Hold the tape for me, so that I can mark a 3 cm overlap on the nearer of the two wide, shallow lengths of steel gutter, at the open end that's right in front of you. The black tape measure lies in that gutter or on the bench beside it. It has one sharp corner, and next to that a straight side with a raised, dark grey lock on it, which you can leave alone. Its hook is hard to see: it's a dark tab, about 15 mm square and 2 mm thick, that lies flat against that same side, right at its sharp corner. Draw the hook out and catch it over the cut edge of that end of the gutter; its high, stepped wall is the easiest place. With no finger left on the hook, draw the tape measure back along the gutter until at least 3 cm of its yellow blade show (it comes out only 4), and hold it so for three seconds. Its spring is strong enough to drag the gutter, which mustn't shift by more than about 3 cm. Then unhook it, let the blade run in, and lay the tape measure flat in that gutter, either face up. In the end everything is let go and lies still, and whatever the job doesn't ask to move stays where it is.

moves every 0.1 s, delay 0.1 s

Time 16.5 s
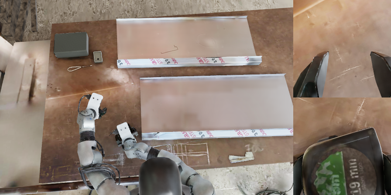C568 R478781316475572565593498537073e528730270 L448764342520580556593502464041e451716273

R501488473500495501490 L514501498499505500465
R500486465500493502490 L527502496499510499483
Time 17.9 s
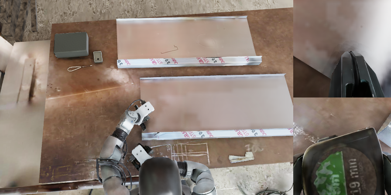C568 R494777291457570557577495564073e556741264 L507776331551582526554493416000e468725279

R499496501 L500511502
R499496501 L501510500
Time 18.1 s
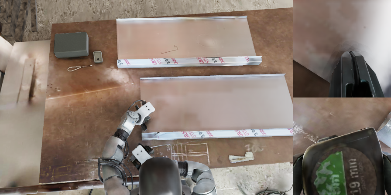C568 R494776291456570557576495564073e557741264 L507779332551582528555494417000e469726279

R499496501 L500511497
R499496501 L499513495
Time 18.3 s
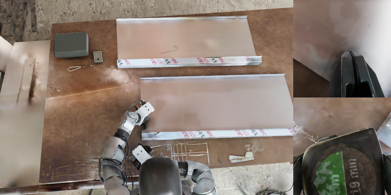C568 R494776291456569557576495564073e557741264 L507780333551582528555494417000e470726279

R499497501 L496516493
L493521489
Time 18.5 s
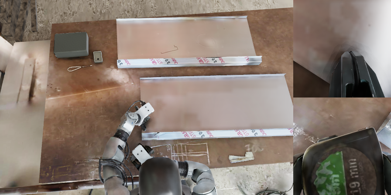C568 R494776291456569557577496564073e557741264 L507780333553580529554495416000e469727278

L492523487
L491524485496498502500
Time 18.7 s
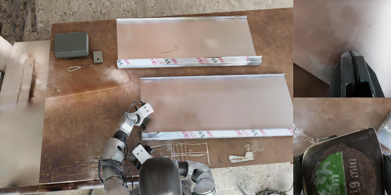C568 R494776291456569557577496564073e557741264 L507780333556577531553496415000e469728277

L491524485495498503500
L491523485494497504500
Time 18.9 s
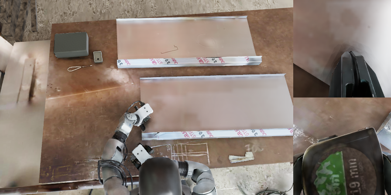C568 R494775291456569557577496564073e557741264 L507780333556576531552496415000e468728277

L491523485493497505500
L491523485493497505500
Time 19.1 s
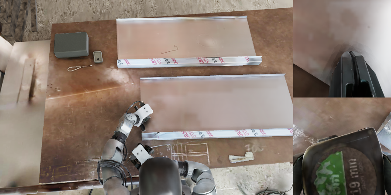C568 R494775291456569557577496564073e557741264 L507780333557576532552497415000e468728277

L491524485492497505500
L491523485492497504500
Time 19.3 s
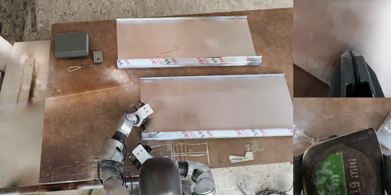C568 R494775291456569557577496564073e557741264 L507780333557576532552497415000e468728277

L491524485492497505500
L491523485493497505500
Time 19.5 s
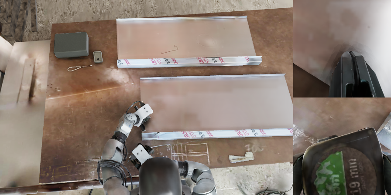C568 R494775291456569557577496564073e557741264 L507780333557576532552497415000e468728277

L491524485493497505500
R501500503 L491523485493497505500
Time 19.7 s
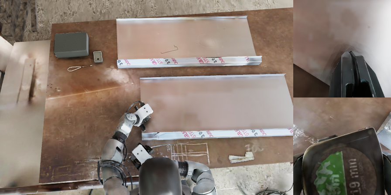C568 R494775291456569557577496564073e557741264 L507780333557576532552497415000e468728277

R501500505 L491523485492497505500
R502501509 L491523485492497504500
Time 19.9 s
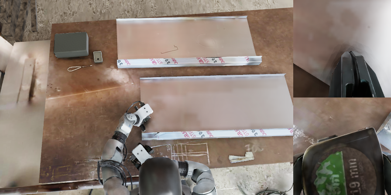C568 R494775291456569557577497564073e557741264 L507780333557576532552497415000e468728277

R503501513 L491523485492497504500
R504501516 L491523485493497504500
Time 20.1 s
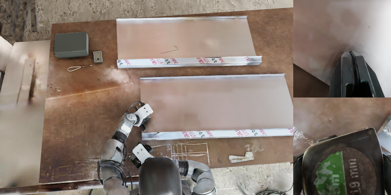C568 R494775293455569557577497564073e557741265 L507780333557576532552497415000e468728277

R504501515 L491523485493497505500
R506501512 L491523485493497505500
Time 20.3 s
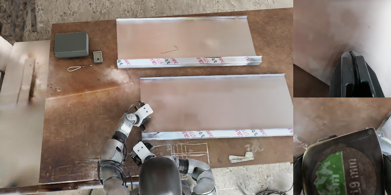C568 R494775295455569557577497564073e557740266 L507780333557576532552497415000e468728277

R508501509 L491524485492497505500
R509500506 L491524485492497505500
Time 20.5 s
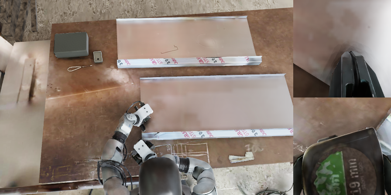C568 R495776296455569556576498564073e558740266 L507780333557576532552497415000e468728277

R511499506 L491523485492497505500
R512499506 L491523485493497505500
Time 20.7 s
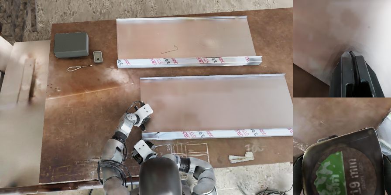C568 R495776296454569555576499565073e559739266 L507780333557576532552497415000e468728277

R514499507502502499490 L491524485493497505500
R515499508502503499490 L491523485492498504500
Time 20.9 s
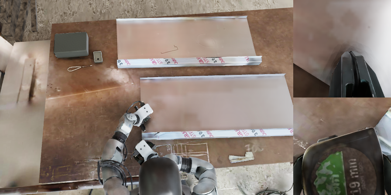C568 R496776295453569554575499566073e560739266 L507780333556576532552497415000e468728277

R514498508502503499490 L491523484492498504500
R514500508502503498490 L491524484492497505500
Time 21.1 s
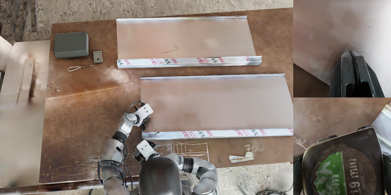C568 R497775295452569554575500566073e562739266 L507780333557576532552497415000e468728277

R515501508503503498490 L491523484492497505500
R513501509503503498490 L490523484492497505500
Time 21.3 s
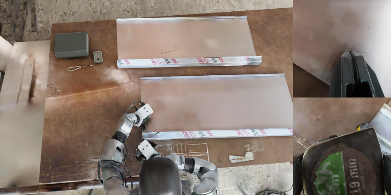C568 R498775295451569554575501566073e563739266 L507780333557576532552497415000e468728277

R511502509503503497490 L490524484492498505500
R510502510503504497490 L490524484492498505500
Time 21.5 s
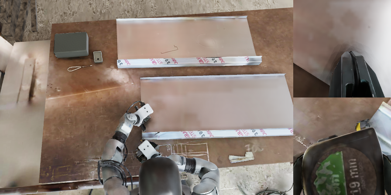C568 R499775295451568554575501567073e564738265 L507780333557576533552497415000e468728277

R510502509503504497490 L490523484492498505500
R510502509503504497490 L490523484492497505500
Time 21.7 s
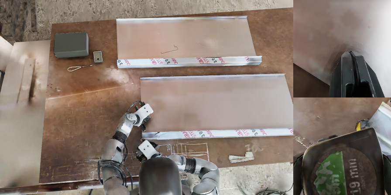C568 R499775295451568554575501567073e564738265 L507780333557576532552497415000e468728277

R510502509503503497490 L490524484492497505500
R508502508502503497490 L490523484492497505500
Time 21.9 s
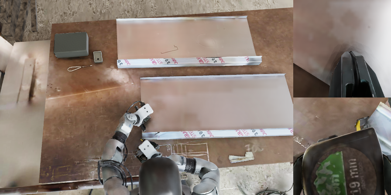C568 R499775295452568555575500566073e564738265 L508780334557576533552498415000e468728277

R506501506501502498490 L490523484492497505500
R506501506501502498490 L490523484492498505500
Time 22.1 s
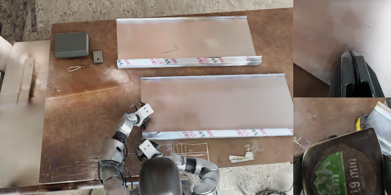C568 R500775296452568555575500566073e564738265 L508780334557576533552498415000e468728277

R505501505 L490523484491498504500
R505501505 L489524484491498504500
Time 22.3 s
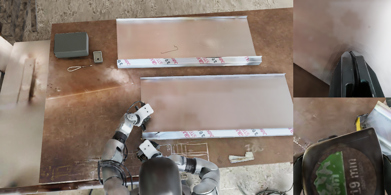C568 R500775296452568555575500566073e564738265 L508780334556576533552498415000e468728277

R505501505 L489524484492497505500
R505501505 L489524484492497505500
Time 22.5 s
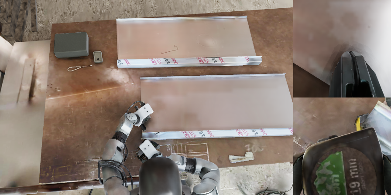C568 R500775296452568555575500566073e564738265 L508780334557575532552497415000e468728277

R505501505 L489523484492497505500
R505501505 L489523484492497505500
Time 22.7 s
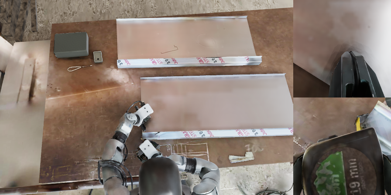C568 R500775296452568555575500566073e564738265 L508780334557575533552497415000e468728277

R505501505 L490523484492497505500
R507501505501499498490 L490523484492497505500
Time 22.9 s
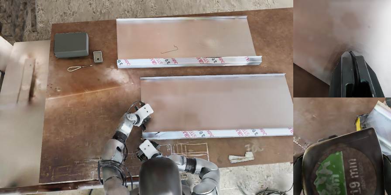C568 R500775296452568555575500566073e564738265 L508780334557575533552498415000e468728277

R508501505500496498490 L489524484491497505500
R510501504500491498490 L489524483491498505500
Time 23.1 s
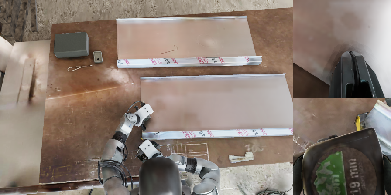C568 R501776296451569553574499568073e566737266 L508780334557576533552498415000e468728277

R511501503500488499490 L489524483491498505500
R512500502500486499490 L489523483492498505500
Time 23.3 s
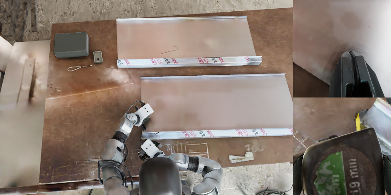C568 R502776296448570549568500573073e569735267 L508780334557576533552498415000e468728277

R511500501500486499490 L489524484492497505500
R511500500499485499490 L489523484491497505500
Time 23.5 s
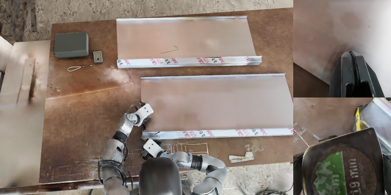C568 R505776296444570544562500579073e572732268 L508780334557575533552498415000e468728277

R511500499498485499490 L489523483491497505500
R510500499499486499490 L489524483491497505500
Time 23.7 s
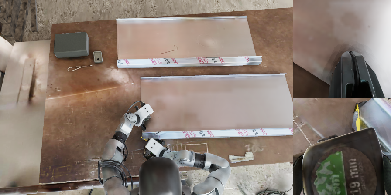C568 R506776296442571540556500583073e574730269 L508780334557576533552498415000e468728277

R508501498499488500490 L489523483491498504500
R505500498499490500490 L489524483491498504500
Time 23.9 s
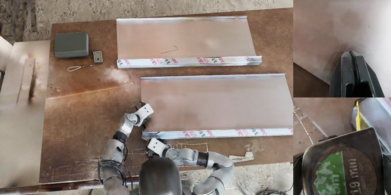C568 R508776296439571535550500587073e576728269 L508780334556576533553498415000e468728277

R504500498499492500490 L489523484492497505500
R503500499499494500490 L489523484492497505500
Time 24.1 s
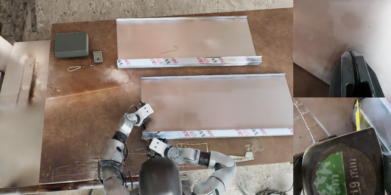C568 R509776296437571531545500589073e577726269 L508780334557575533552498415000e468728277

R503500499499495500490 L489523483491497505500
R502500500499496500490 L489523483491497504500
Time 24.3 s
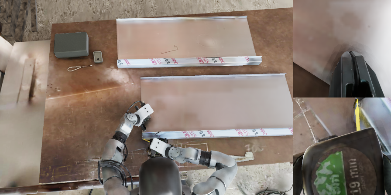C568 R510776296436571529542501591073e578725269 L508780334556576533552498415000e468729277

R501500500 L489524483491497504500
L489523483491497504500
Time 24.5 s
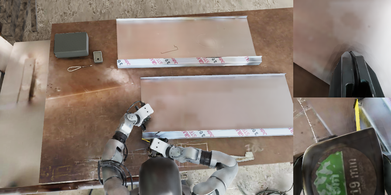C568 R510776295436571528541501591073e578725270 L508780334556576533552498415000e468729277

L489523484491497505500
L489523484491497505500
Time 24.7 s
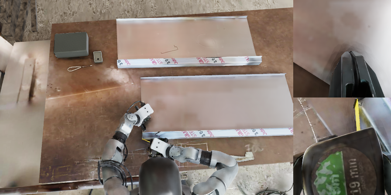C568 R510776295436571528540501591073e578725270 L508780334556576533552498415000e468729277

L489524483491497504500
L489523483491497504500
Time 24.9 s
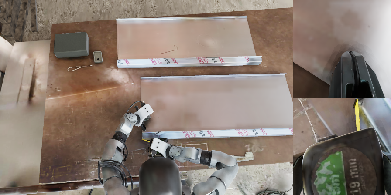C568 R510776295435571527540501592073e578724270 L508780334556576533552498415000e468729277

L489523484491497504500
L489524484491497504500
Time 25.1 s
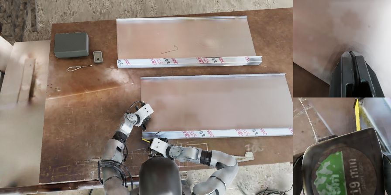C568 R510776295435571527540501592073e578724270 L508780334556576533552498415000e468728277

L489524484491497505500
L489523484492497505500
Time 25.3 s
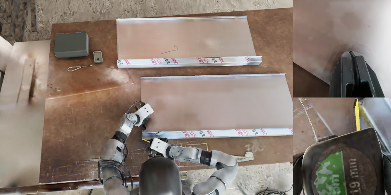C568 R510776295435572527540501592073e578724270 L508780334557575533552498415000e468728277

L489524483491497505500
L489523483491497505500
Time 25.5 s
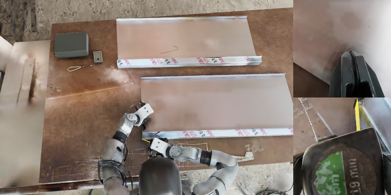C568 R510776295435572527540501592073e578724270 L508780334557576533552498415000e468728277

L489524483491498504500
L489523483491498504500
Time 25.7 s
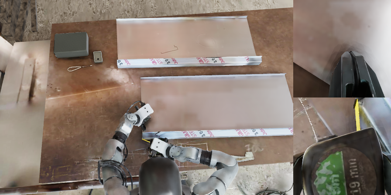C568 R510776295435572527540502592073e578724270 L508780334557576533552498415000e468728277

L489523484492497505500
L489524484492497505500
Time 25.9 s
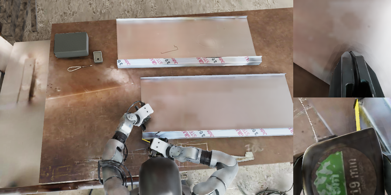C568 R510776295435572527540502592073e578724270 L508780334557575533552498415000e468728277

L489523483491497505500
L489523483491497505500
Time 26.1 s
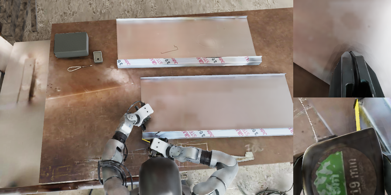C568 R510776295435572527540502592073e578724270 L508780334557575533552498415000e468729277

L489523483491497505500
L489523483491497504500
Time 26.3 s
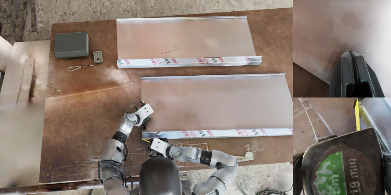C568 R510776295435572527540502592073e578724270 L508780334556576533552498415000e468729277

L489523483491498504500
L489523484491498504500
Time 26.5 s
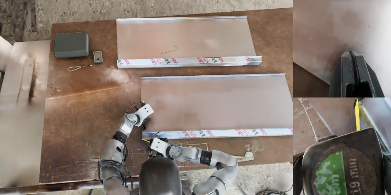C568 R510776295435572527540502592073e578724270 L508780334556576533553498415000e468729277

L489524484492497505500
L489524484492497505500
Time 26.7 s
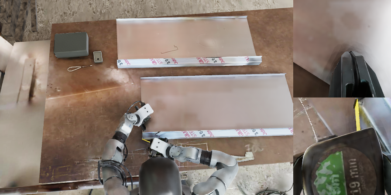C568 R510776295435572527540502592073e578724270 L508780334557575533552498415000e468729277

L489523483491497505500
L489523483491497505500
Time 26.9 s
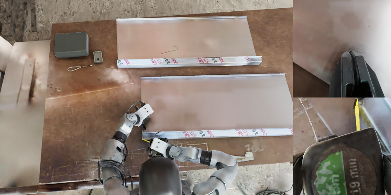C568 R510776295435572527540502592073e578724270 L508780334557575533552498415000e468729277

L489524483491497505500
L490523483491498504500
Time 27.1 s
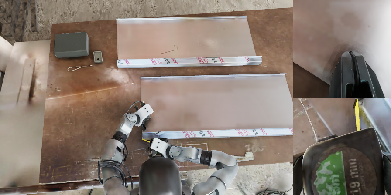C568 R510776295435572527540502592073e578724270 L508780334556576533552498415000e468729277

L489523483491498504500
L489524484491497505500
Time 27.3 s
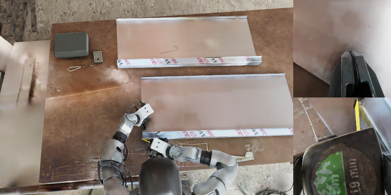C568 R510776295435572527540502592073e578724270 L508780334557575533552498415000e468729277

L489524484492497505500
L489524484492497505500
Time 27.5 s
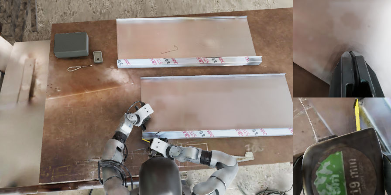C568 R510776295435572527540502592073e578724270 L508780334557576533552498415000e468728277

L489523483491497505500
L489523483491497505500
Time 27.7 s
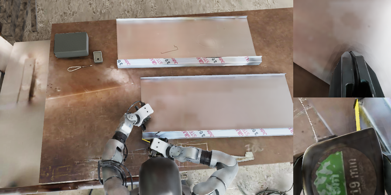C568 R510776295435572527540502592073e578724270 L508780334557576533552498415000e468728277

L489523483491498504500
L490523483491498504500
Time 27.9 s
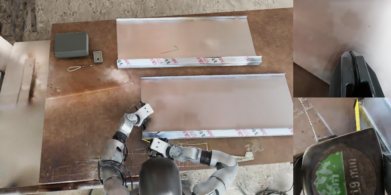C568 R510776295435572527540502592073e578724270 L508780334556576533553498415000e468728277

L489524484492497505500
L489524484492497505500
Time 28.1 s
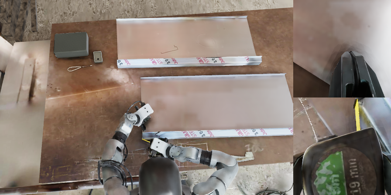C568 R510776295435572527540502592073e578724270 L508780334557576533552498415000e468728277

L489523484491497505500
R497500500 L489523483491497504500
R495500499 L489524483491497504500
